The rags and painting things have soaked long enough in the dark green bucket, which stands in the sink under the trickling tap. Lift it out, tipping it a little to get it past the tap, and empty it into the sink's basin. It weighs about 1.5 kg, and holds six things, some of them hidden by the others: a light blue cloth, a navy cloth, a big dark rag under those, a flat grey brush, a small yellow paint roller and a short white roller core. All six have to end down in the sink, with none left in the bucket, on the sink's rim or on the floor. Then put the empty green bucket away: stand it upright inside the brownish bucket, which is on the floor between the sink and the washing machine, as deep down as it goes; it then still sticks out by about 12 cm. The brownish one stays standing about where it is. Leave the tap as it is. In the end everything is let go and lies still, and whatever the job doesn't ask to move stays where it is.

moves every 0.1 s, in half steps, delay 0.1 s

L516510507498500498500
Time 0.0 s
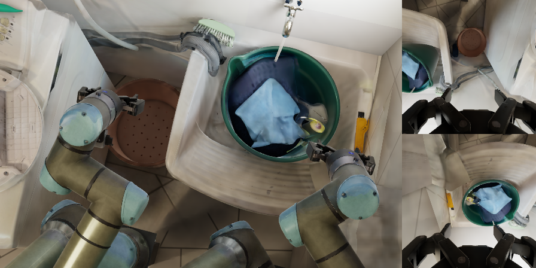C579 R582826308510587548403498524087 L451827342509589545403499523088

L559536529490498494500
L619576552478496491500
L673620566467494488500
L707652560461490488500
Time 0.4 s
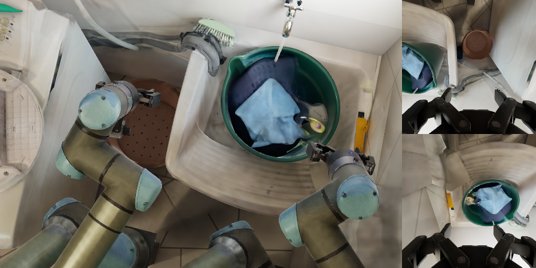C579 R582826308510587548403498524087 L465836348512592537402504521088

L720680542457488490500
L711692516456486494500
L684682493462486498500
L643652481470488501500
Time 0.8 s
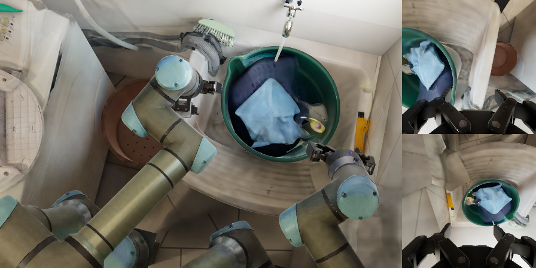C579 R582826308510587548403498524087 L503868355516598513402514511088

L589602482480492501500
L538548490490498500500
L510510500
hold
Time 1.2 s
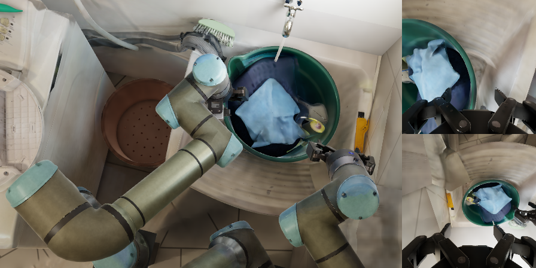C579 R582826308510587548403498524087 L518886352515599502401515505088

hold
hold
hold
L501500488500492500460
L501500476500482500460
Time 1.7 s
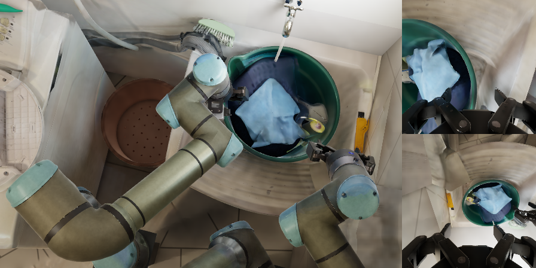C579 R582826308510587548403498524087 L518885352515599502401515505087

L500500466498476498460
L500498468498478498460
L502500468498478498477
L502502466500478500483
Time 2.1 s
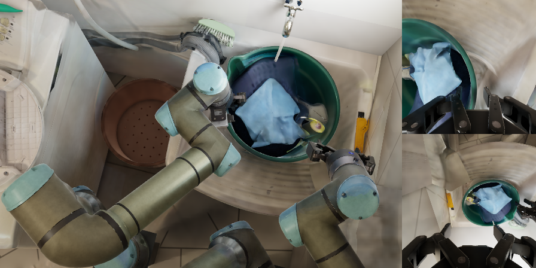C579 R582826308510587548403498524087 L519885347515599503401515492040

L502504466500478500500
L504502468500478498500
L507506470500478498500
L509508470500478498500
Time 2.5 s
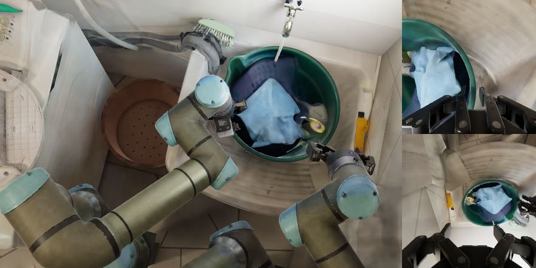C579 R582826308510587548403498524087 L519886341515599505404516478030

L509510470500478500500
L509508472498478500500
L509516476498482500500
L509522482500486500500
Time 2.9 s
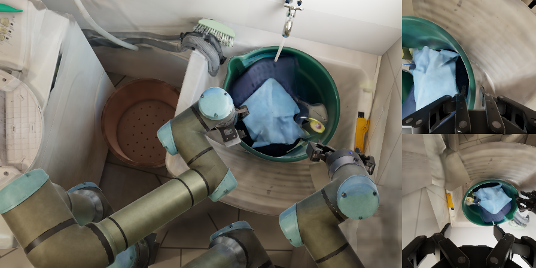C579 R582826308510587548403498524087 L521888336514599507408516465030

L509528484500488500500
L509528486500488500500
L508532490500490500500
L508532496
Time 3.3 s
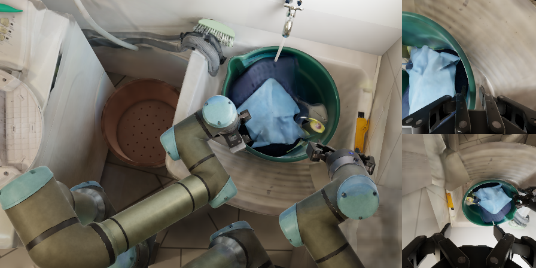C579 R582826308510587548403498524087 L523892333514599508411516458030

L506534498
L506534498498498500500
L504530498
L502526500
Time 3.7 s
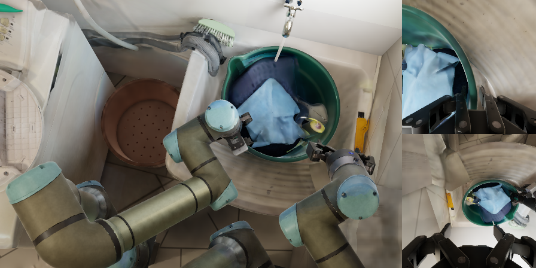C579 R582826308510587548403498524087 L524898333514599508412516456030

L502526502500498500489
L502532502500500500489
L504534502500500500489
L504532502
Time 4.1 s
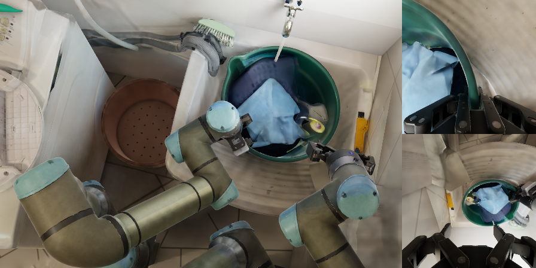C579 R582826308510587548403498524087 L525903333514599508412516455020

L504526502
L502520502
L500512500500500500481
L498508498500500500481
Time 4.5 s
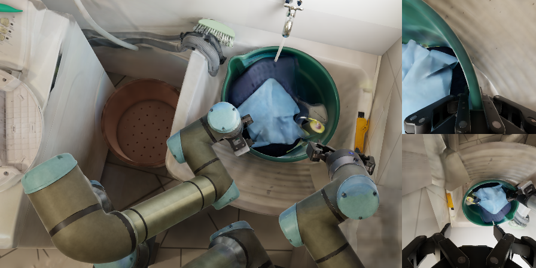C579 R582826308510587548403498524087 L526907334514599508412516456019

L498506498500500500481
L494502496498500500493
L496504496498500500493
L500500500500500500493
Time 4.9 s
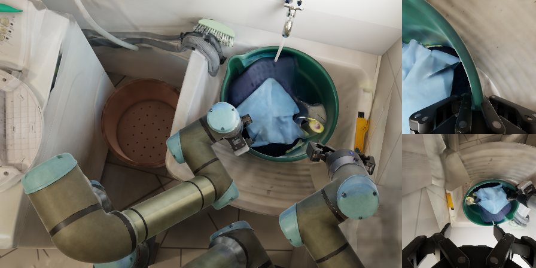C579 R582826308510587548403498524087 L526906334514599509412517456007

L500500500
hold
hold
hold
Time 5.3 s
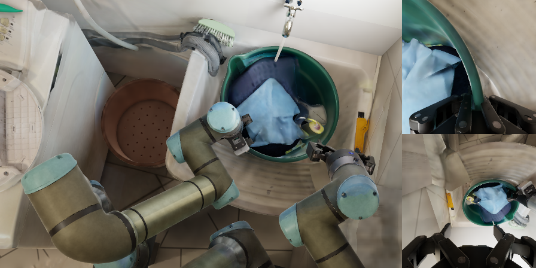C579 R582826308510587548403498524087 L526906334514599509412517456007

hold
L500488498
L500476500
L502466500
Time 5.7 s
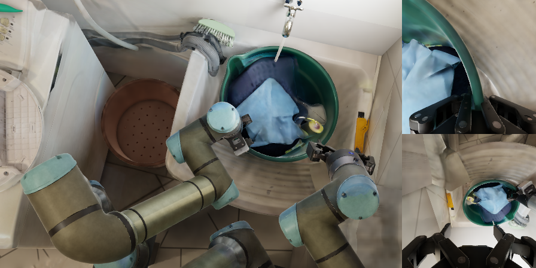C579 R582826308510587548403498524087 L526906334514599508412516456007

L504462504
L504460504
L500500500500500500492
L500500500
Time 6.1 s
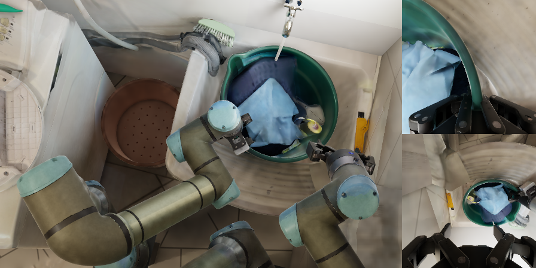C579 R582826308510587548403498524087 L525902334513599508412515456008

L502532500
L502512500500500500493
L500510498500500500493
L498502498500500500494
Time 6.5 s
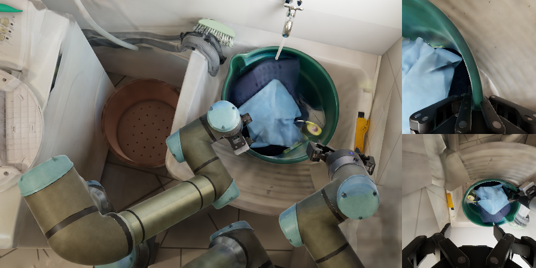C579 R582826308510587548403498524087 L525904334513599509412516456006

L500502498500500500494
L500500500498500502494
hold
hold
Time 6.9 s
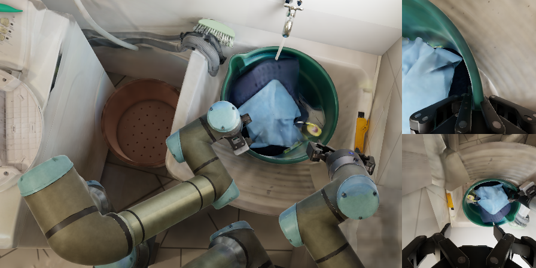C579 R582826308510587548403498524087 L525904334513599508412515455006

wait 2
L500496502502500498494
L500492506
L500488510
L503482514502500496494
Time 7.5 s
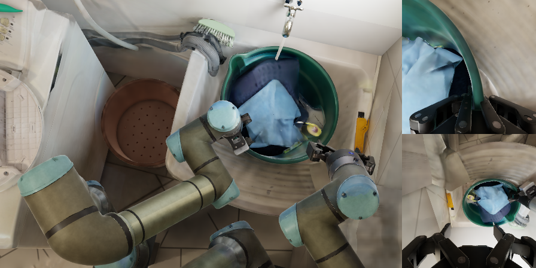C579 R582826308510587548403498524087 L525904334513599508412515455006

L503480512
L505478512
L504472510504500494493
L504464510504500492493
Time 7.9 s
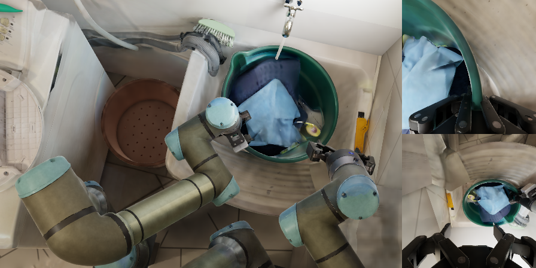C579 R582826308510587548403498524087 L525902336514599508412516456008

L502460508504500490493
L500460506504500492493
L502460504504500494493
L500460500504500496493
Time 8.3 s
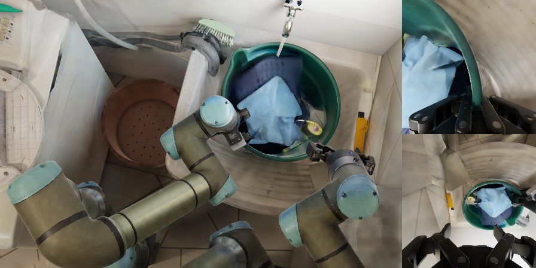C579 R582826308510587548403498524087 L524897336518598510413520456008

L498460498504500498493
L498458498506500498493
L498460500508500500493
L496460498508500500493
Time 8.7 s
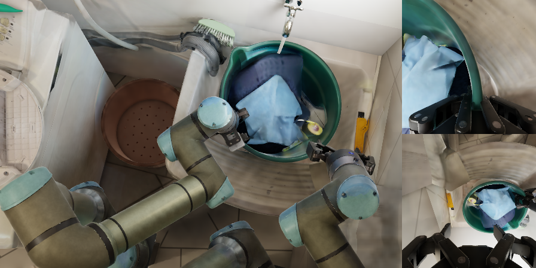C579 R582826308510587548403498524087 L523891335518598511412521457008

L496460496508500502493
L498468500
L502480502
L504490506
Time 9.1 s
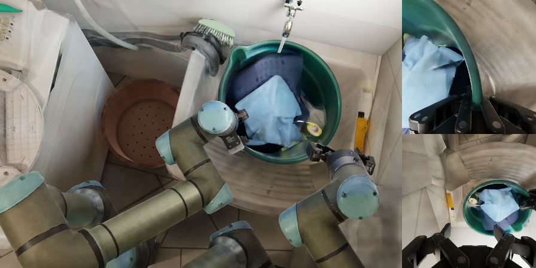C579 R582826308510587548403498524087 L522886334516598514412521458008

L504490504
L504492504
L504492504
L504492504
L502494502
L502496502
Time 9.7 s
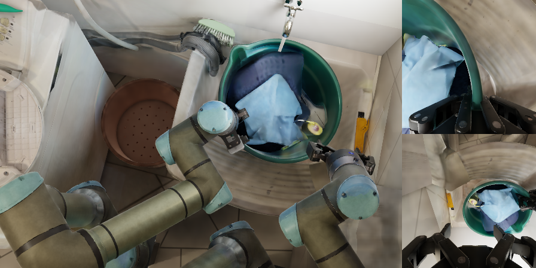C579 R582826308510587548403498524087 L522885335517597515412522458008

hold
hold
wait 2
R500490496 L494494494504500500493
R498480492496500498500 L487484487508502500493
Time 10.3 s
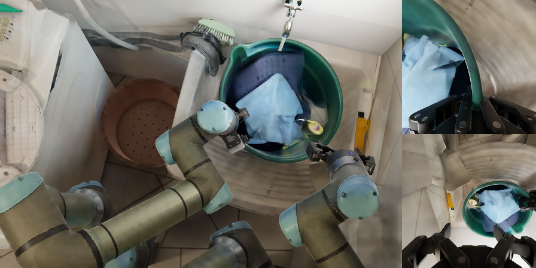C579 R582826308510587548403498524087 L522885335517597515412522458008

R498472490 L483478481510504500493
R498474490494502496500 L483478481510504500493
R500474490 L485478485508504500493
R500472490496502498500 L485474487508504500493
